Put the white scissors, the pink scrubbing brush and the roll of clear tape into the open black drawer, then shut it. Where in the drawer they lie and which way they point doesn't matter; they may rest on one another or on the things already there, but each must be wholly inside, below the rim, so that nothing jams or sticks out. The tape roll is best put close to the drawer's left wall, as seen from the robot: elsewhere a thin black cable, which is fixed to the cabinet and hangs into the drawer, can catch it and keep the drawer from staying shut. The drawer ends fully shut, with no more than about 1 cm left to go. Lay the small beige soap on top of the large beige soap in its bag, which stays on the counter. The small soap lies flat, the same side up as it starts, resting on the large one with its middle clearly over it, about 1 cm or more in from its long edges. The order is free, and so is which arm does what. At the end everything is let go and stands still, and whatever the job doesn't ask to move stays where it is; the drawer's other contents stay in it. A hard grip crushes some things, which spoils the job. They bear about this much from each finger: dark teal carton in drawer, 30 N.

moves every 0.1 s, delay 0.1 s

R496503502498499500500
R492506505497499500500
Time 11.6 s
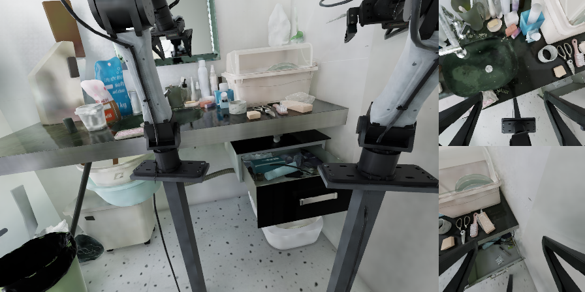C525 R606494407516556581598503478098 L463494436509589544598500481098

R484511509494498499500
R479515512492498499500
R473521516488498499500
R470524518486499499500
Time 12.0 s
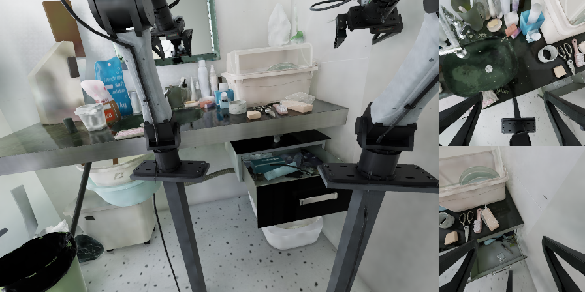C525 R599498411511562578599501485098 L463494436509589544598500481098

R464527523484499498485
R460524527484499497485
R456523531484498497474
R454523533484498498480
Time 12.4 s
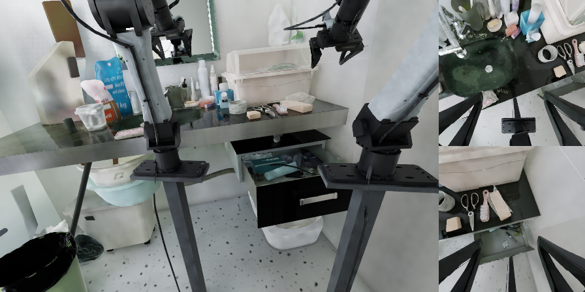C525 R584512418505579562600497494079 L463494436509589544598500481098

R452524534485497499472
R450525535485496499480
R449527535486494501490
R448529535486493502500
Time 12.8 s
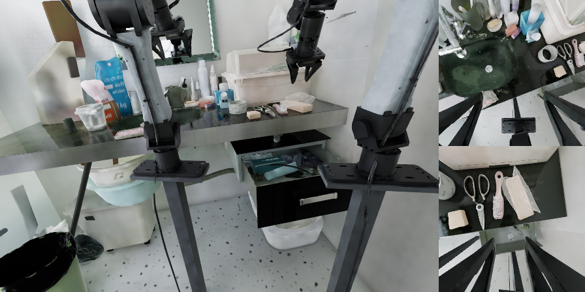C525 R567525429503591542600495503045 L463494436509589544598500481098

R452529531488493503500
R453529529489493504500
R463526522492495504500
R470524519495496504500
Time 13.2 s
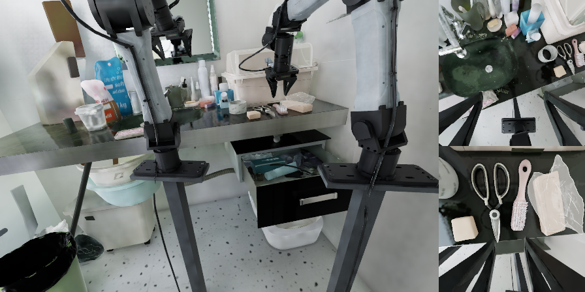C525 R553538438501597526599495512045 L463494436509589544598500481098

R480518513498498504500
R484512512501498504500
R488504509502499503500
R490502505
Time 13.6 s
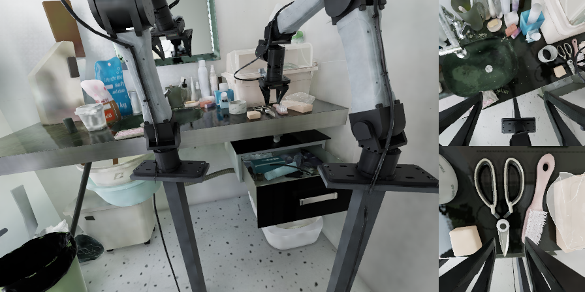C525 R549545442499598522599498513045 L463494436509589544598500481098

R492502503
R492501503
R492501502
R492501502
R493501503
R496499503
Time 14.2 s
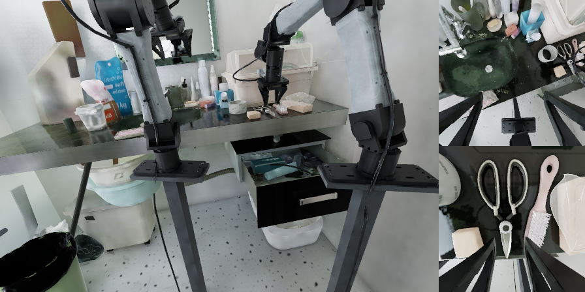C525 R548546442498598522599498514045 L463494436509589544598500481098

R498497503
R498496503
R499497502
hold
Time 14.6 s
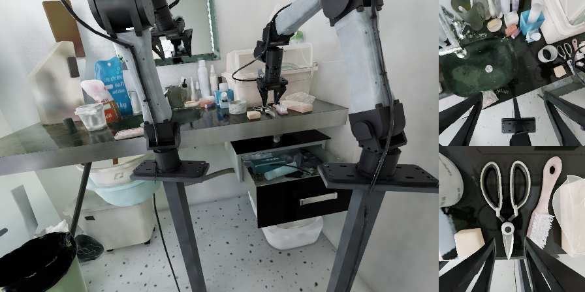C525 R547545443498597522599499514045 L463494436509589544598500481098

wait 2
R499505501
R497511501
R498518500
R500524496497500499500
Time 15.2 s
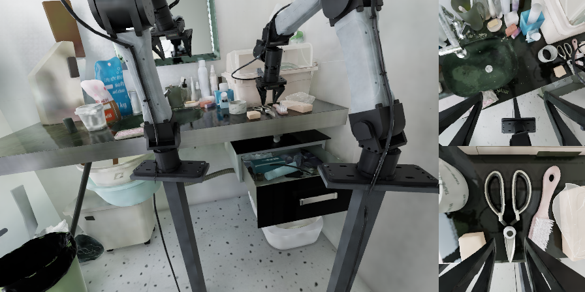C525 R546545445496596526599500514045 L463494436509589544598500481098

R503527493495500498500
R504526491495500498500
R503522491495500498500
R504519491495500498500
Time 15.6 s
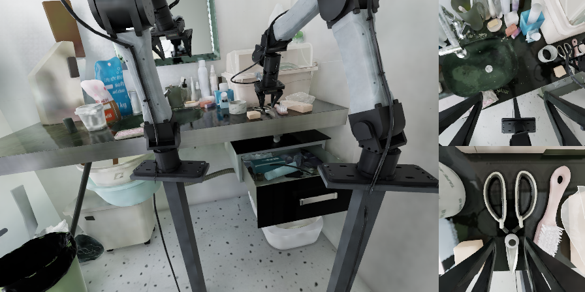C525 R545550446496596526599500514045 L463494436509589544598500481098

R504517491496500499500
R504516492496500499500
R504515490496500498500
R504513490496500498500
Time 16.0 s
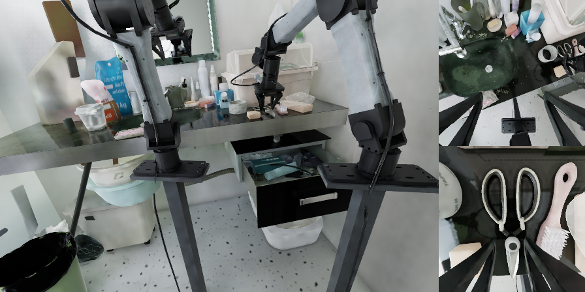C525 R545551446496596526599500514045 L463494436509589544598500481098

R505513490496500498500
R505512490496500498500
R505512490496500498500
R505512491496500498500
R504509493497500499500
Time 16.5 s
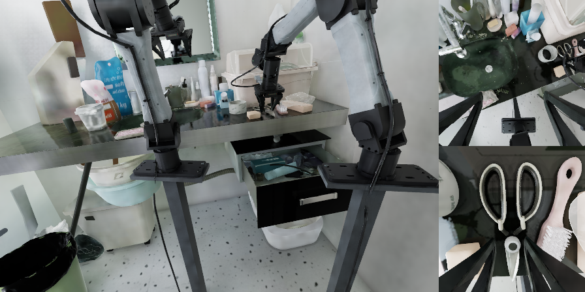C525 R545552445496597525599500515045 L463494436509589544598500481098

R502505496
R502503498
hold
hold
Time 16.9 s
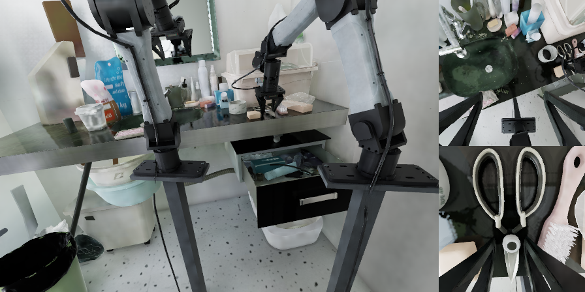C525 R545554444497597523599500515045 L463494436509589544598500481098

R501501500500500500460
R501501500500500500460
R501500500500500500478
R501500500500500500478
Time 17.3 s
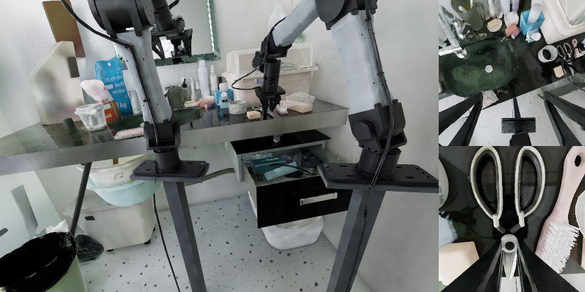C525 R545554444497597523599500515023 L463494436509589544598500481098

R501500500500500500478
R500494500
R500488500
R500476500
R499465502501501500490
R494457502502507500490
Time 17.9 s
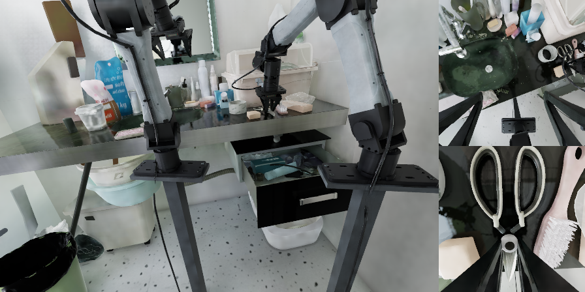C525 R546553442499598519599499515023 L463494436509589544598500481098

R490453502504513500490
R489457491505521499490
R491462481506526498490
R498465467509533498490
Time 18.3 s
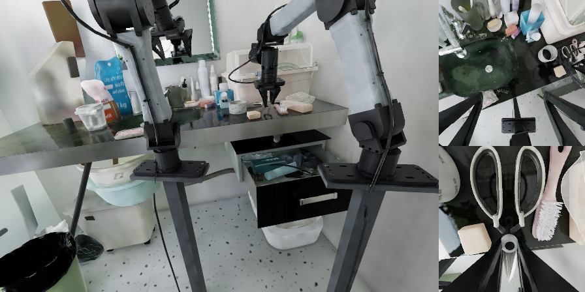C525 R544546437503599513600497503023 L463494436509589544598500481098

R505464456512539499490
R511472448514544500490
R514483446514546500490
R516499450514547500490
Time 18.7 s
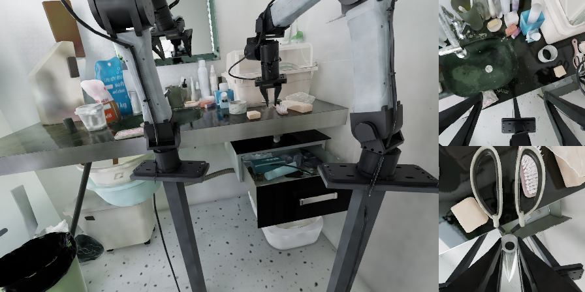C525 R545541417512598515593494465023 L463494436509589544598500481098

R516510454514547500490
R516523462514546501490
R515533468513544501490
R515545478512540501490
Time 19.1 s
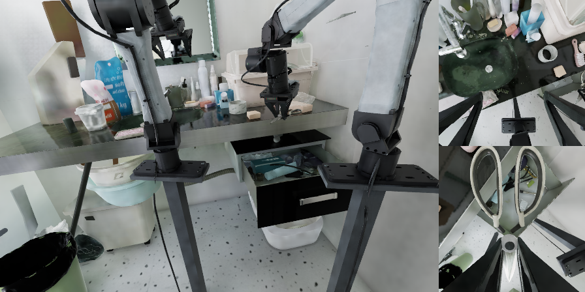C525 R549553401519597516571498429023 L463494436509589544598500481098

R514554484511537501490
R513560492509532500490
R513567495505528499490
R513569500502523498490
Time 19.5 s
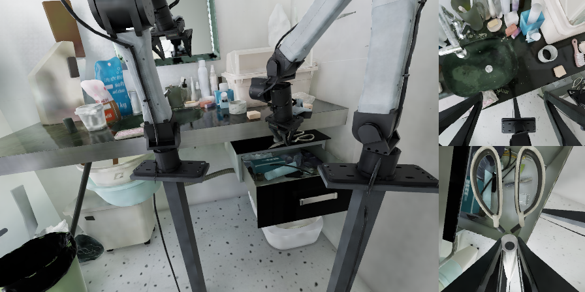C525 R551572396521596517547506412023 L463494436509589544598500481098

R513568504501519497490
R512568509501516497490
R511568510500514497490
R510563509499511498490
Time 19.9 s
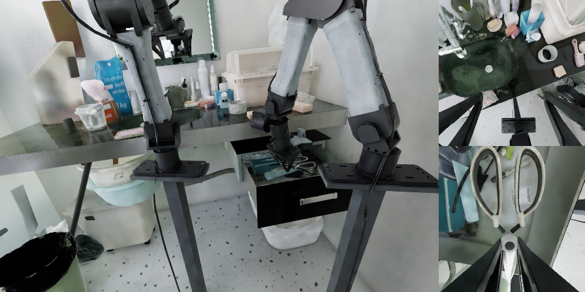C525 R554598397524596513530505405023 L463494436509589544598500481098

R504556513500508499490
R498543516502505500490
R497536515503503500490
R498525512503503500490
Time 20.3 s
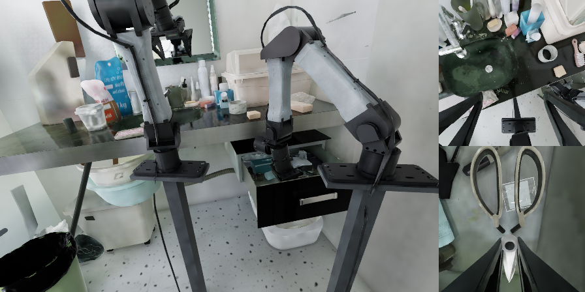C525 R556618397526596508523502403023 L463494436509589544598500481098

R498518511502502499490
R498510511503502499490
R497506512504501500490
R498502511503501500516
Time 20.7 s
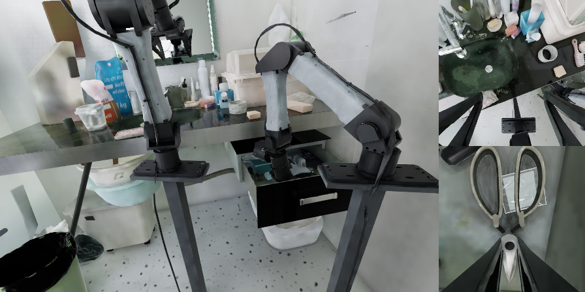C525 R556625397526596508522502402023 L463494436509589544598500481098

R498500510503501500516
R498499511503501500514
R498499510
R498499510
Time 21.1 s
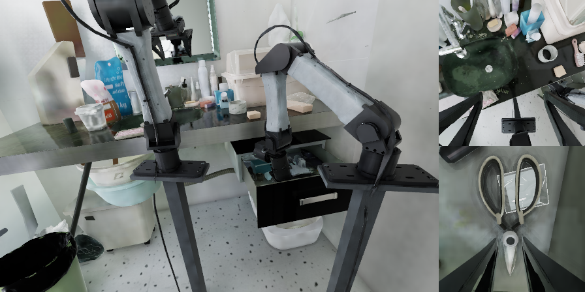C525 R556625398526596508522503402038 L463494436509589544598500481098

R498499510
R499499508
R501499505
R501500503
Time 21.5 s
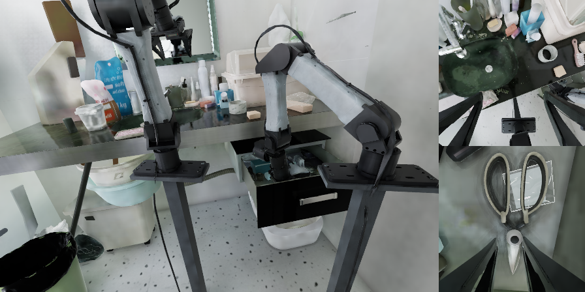C525 R555625399525596510521504402038 L463494436509589544598500481098

R501500502
hold
hold
hold
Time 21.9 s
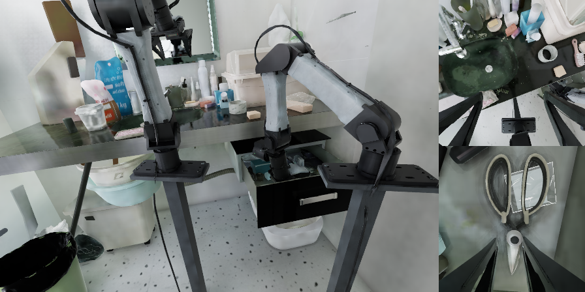C525 R555625400526596510521505402038 L463494436509589544598500481098

hold
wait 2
R500493500
R500487501
R499474503
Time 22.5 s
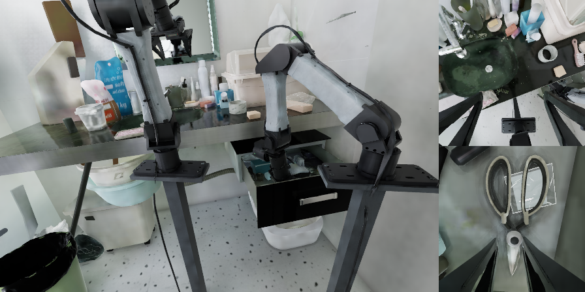C525 R556625400527596510521504402038 L463494436509589544598500481098

R497462506
R494447510504498502500
R495439509505497503500
R497429505505492503500
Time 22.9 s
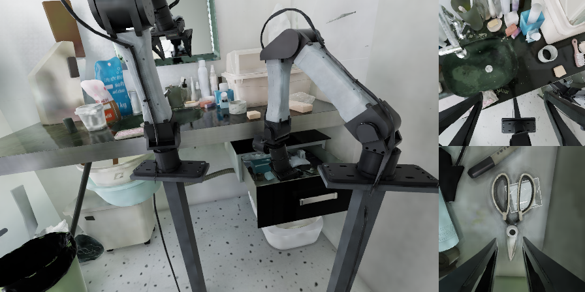C525 R556612400527596509521503402038 L463494436509589544598500481098

R498423502505488503500
R499419503505482502500
R500418505505477502500
R502420510503471502507
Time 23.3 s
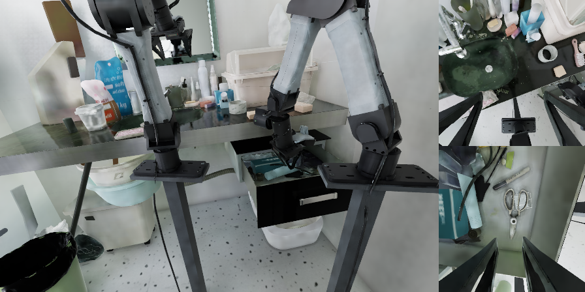C525 R556586400524596515533507406038 L463494436509589544598500481098

R504421515501466501506
R504424528499461501508
R499424539499456502505
R497431546499452502508
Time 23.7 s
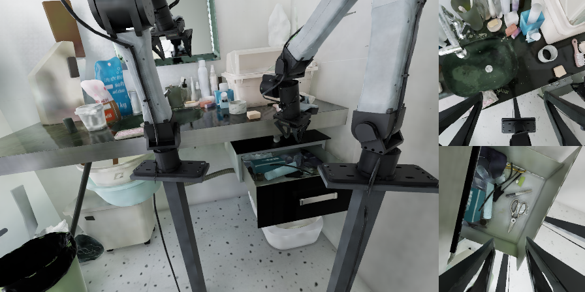C525 R560562407521596519559503419049 L463494436509589544598500481098

R497438549498449502505
R496450555498448501500
R495463560497448500500
R494479557496452499500
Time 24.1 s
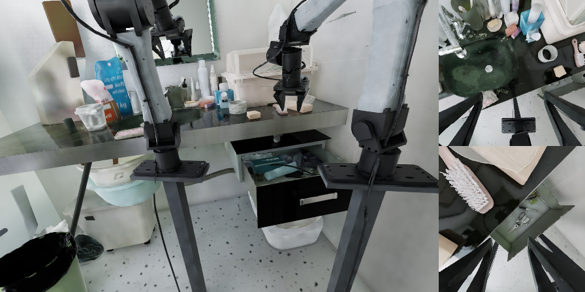C525 R562544426512596524588501452054 L463494436509589544598500481098

R494486554496456500500
R493492544498463501500
R492496537499469502500
R492502522499478502500
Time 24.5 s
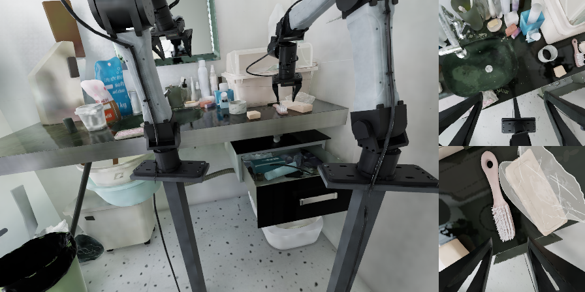C525 R562543443506597522599497484054 L463494436509589544598500481098

R492506513500485503500
R493503506500490503500
R493499504501494504500
R494497502500496504500
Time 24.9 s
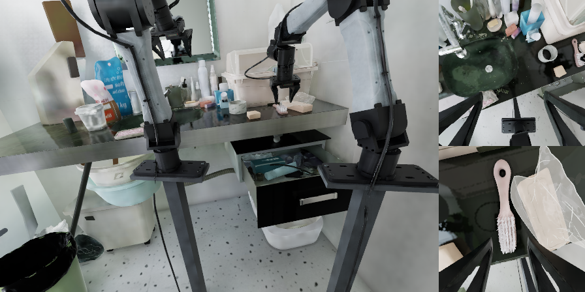C525 R562545445505597522600496494054 L463494436509589544598500481098

R494497502501496504500
R494497502501497504500
R494497502501497503500
R496497501500498503500
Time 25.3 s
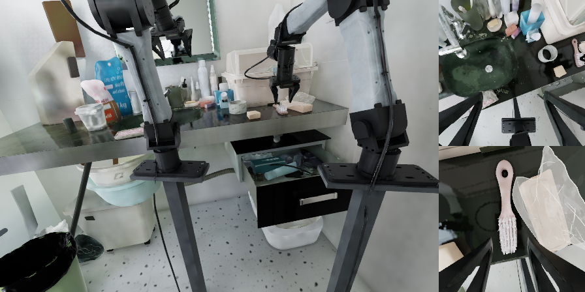C525 R561545446503597522600497496054 L463494436509589544598500481098

R497497501
R498497502
R499497501
R500498501
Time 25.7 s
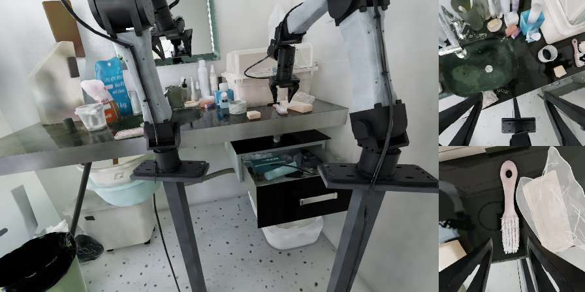C525 R560545446501597522600500497054 L463494436509589544598500481098

hold
hold
hold
hold
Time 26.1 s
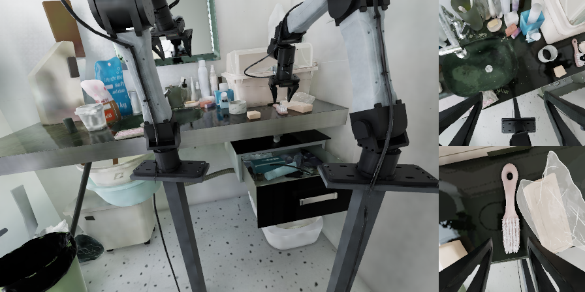C525 R560544446501597523600500497054 L463494436509589544598500481098

R501506501
R502512502
R502518503
R502524501
R502526497497500499500
R502526494496499499500
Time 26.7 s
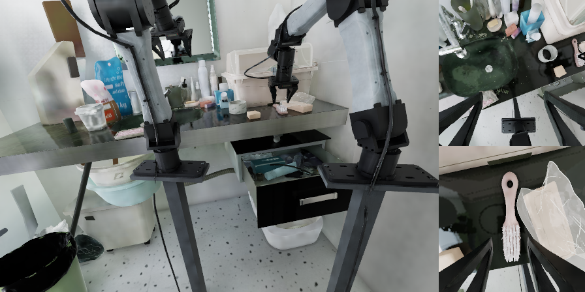C525 R560547449500597526600501497054 L463494436509589544598500481098

R502522493496499499500
R501519494497500499500
R501517494497500499500
R501516493497500499500
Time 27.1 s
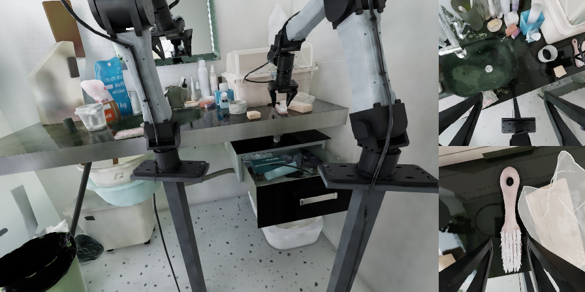C525 R560550450500597525600500497054 L463494436509589544598500481098

R501514492497500499500
R501513492497500499500
R501512493497500499500
R501512493497500499500
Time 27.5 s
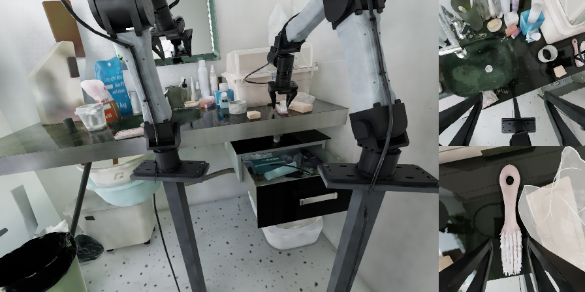C525 R560551450500597525600500497054 L463494436509589544598500481098

R501512493497500499500
R501510494
R500505496
R499502498
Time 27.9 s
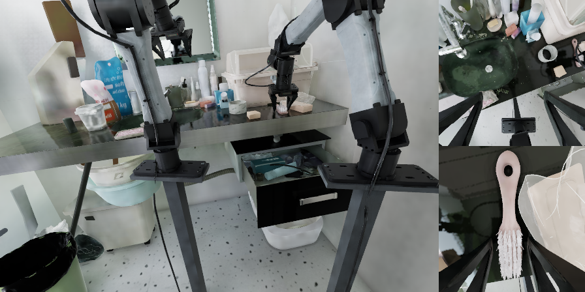C525 R561554448501597523600500497054 L463494436509589544598500481098

hold
hold
hold
hold
R500499500500500500460
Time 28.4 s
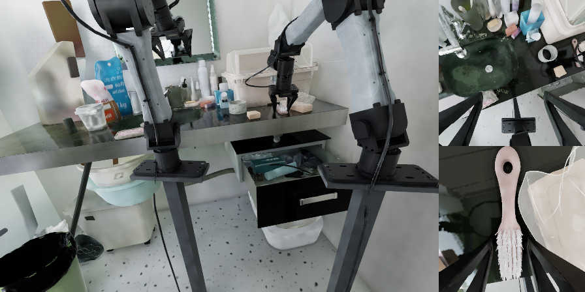C525 R561554448501597522600500497054 L463494436509589544598500481098

R500499500500500500460
R500499500500500500468
R500499501500500500468
R500499500500500500468
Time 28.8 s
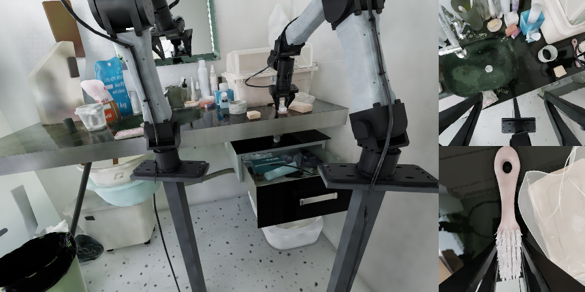C525 R561554448501597522600500497033 L463494436509589544598500481098

R501494498
R501488496
R501478493
R501469491
R497460495501503500490
R492452502503506500490
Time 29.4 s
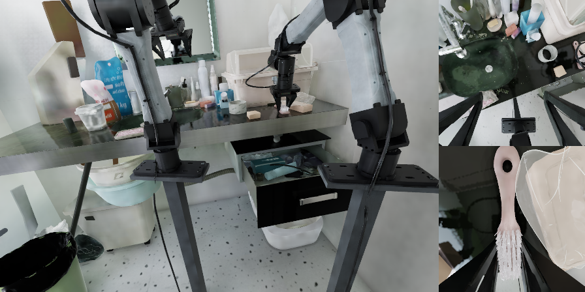C525 R562553443502599516600498497033 L463494436509589544598500481098

R485448504505511500490
R480451499505515499490
R484462485506520498490
R489469477508523499490
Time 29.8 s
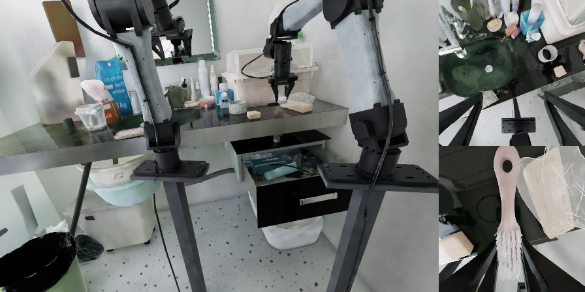C525 R556541440505599512599497487033 L463494436509589544598500481098

R497477460510526500490
R502482448512529501490
R505493440514532502490
R506504436515535503490
